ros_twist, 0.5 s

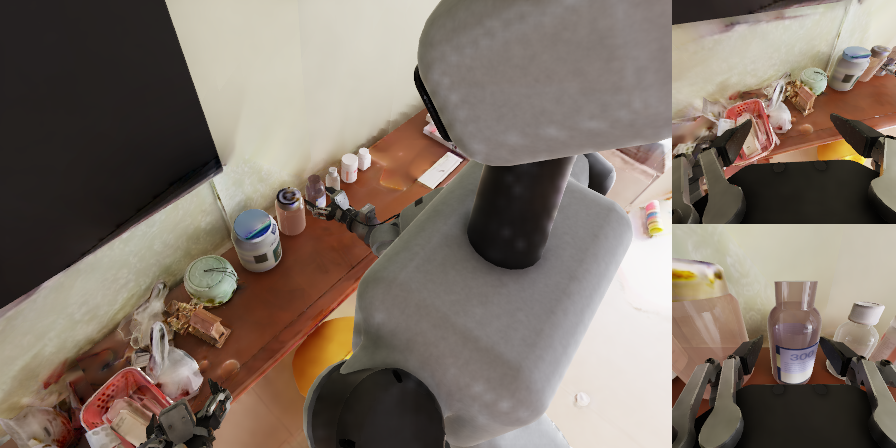R 556 -272 63, 98 -7 -16, -7 -100 0, 79. L 293 343 249, 78 -19 -59, -24 -97 0, 100. Camera -14 269 995, 39 -44 -81, -75 -66 0

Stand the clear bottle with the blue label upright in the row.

right_twist: {linear: {x: -0.119, y: 0.010, z: 0.069}, angular: {x: 0.00, y: 0.20, z: 0.20}}
right_gripper: {position: 0.100}
left_twist: {linear: {x: 0.000, y: 0.000, z: 0.000}, angular: {x: 0.00, y: 0.00, z: 0.00}}
left_gripper: {position: 0.100}
